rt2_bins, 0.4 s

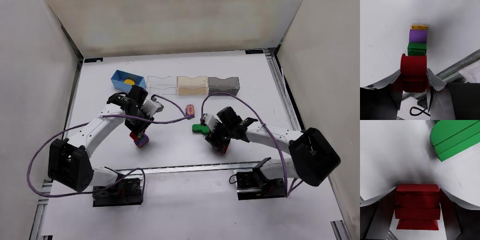R 185 -145 26, 24 45 -86, 87 -50 -2, 63. L 213 205 122, 18 -11 -98, -71 -70 -5, 32. Camera -191 27 936, 48 -1 -88, -5 -100 -2

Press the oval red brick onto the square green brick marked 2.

0 128 128 128 128 128 128 112 128 128 128 128 128 128 207
